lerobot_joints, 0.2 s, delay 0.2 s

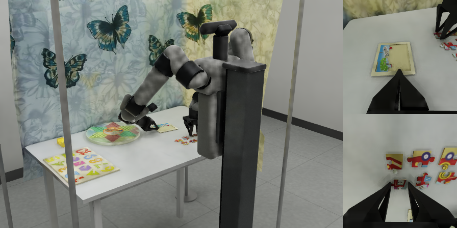R joints -74 47 -108 -104 -40 -12 -43, 288 -149 13, -1 -1 -100, 20 98 -1, 40. L joints -31 20 -47 -64 7 -13 -62, 462 -41 16, -14 -82 -55, -98 21 -6, 0. Camera -1113 1165 818, 72 -60 -34, -64 -77 0
{"right_j1.pos": -73.6, "right_j2.pos": 47.1, "right_j3.pos": -107.8, "right_j4.pos": -103.9, "right_j5.pos": -39.7, "right_j6.pos": -12.2, "right_j7.pos": -42.9, "right_grip.pos": 45, "left_j1.pos": -31.4, "left_j2.pos": 19.8, "left_j3.pos": -47.3, "left_j4.pos": -64.0, "left_j5.pos": 6.5, "left_j6.pos": -13.4, "left_j7.pos": -61.7, "left_grip.pos": 0}

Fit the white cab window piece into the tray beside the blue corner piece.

{"right_j1.pos": -72.9, "right_j2.pos": 46.3, "right_j3.pos": -107.3, "right_j4.pos": -103.0, "right_j5.pos": -39.7, "right_j6.pos": -12.3, "right_j7.pos": -43.0, "right_grip.pos": 25, "left_j1.pos": -30.6, "left_j2.pos": 20.1, "left_j3.pos": -48.2, "left_j4.pos": -63.0, "left_j5.pos": 5.8, "left_j6.pos": -12.6, "left_j7.pos": -62.1, "left_grip.pos": 0}
